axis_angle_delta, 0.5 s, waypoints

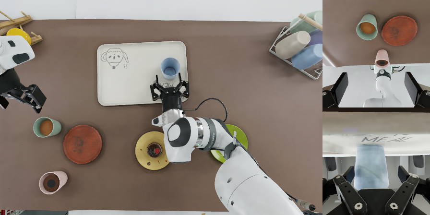R 676 -33 53, 95 10 -30, -10 100 2, 87. L 511 378 286, -44 12 -89, -14 -99 -6, 88. Camera 443 -1 862, 12 -1 -99, 0 -100 1

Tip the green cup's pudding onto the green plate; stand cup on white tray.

right position: -3.3 -4.8 8.8; rotation: -0.04 0.64 -0.76 1.0; gripper: 8.7
left position: -0.1 2.0 -8.3; rotation: 0.26 0.84 -0.48 26.1; gripper: 8.8
